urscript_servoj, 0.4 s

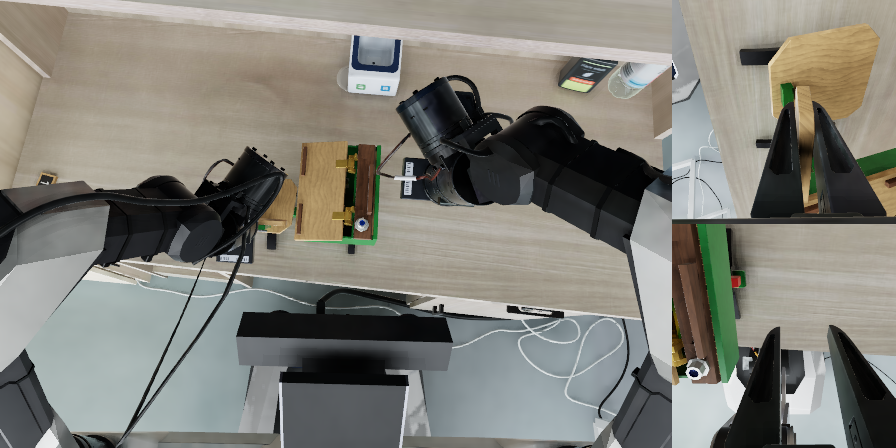R joints 40 110 -92 44 -20 36, 355 -128 226, 28 3 -96, -4 -100 -4, 27. L joints -40 110 -64 16 20 -123, 318 135 143, 30 0 -95, 95 -4 30, 7. Camera 152 -2 830, 23 0 -97, 2 -100 0
servoj([0.6905, 1.9233, -1.6059, 0.7643, -0.3492, 0.6298]) # right
rq_move(190) # right
servoj([-0.7032, 1.9214, -1.1113, 0.2869, 0.3472, -2.1490]) # left
rq_move(239) # left

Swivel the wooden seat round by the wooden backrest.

rq_move(189) # right
servoj([-0.7001, 1.9275, -1.1212, 0.2987, 0.3409, -2.1487]) # left
rq_move(203) # left
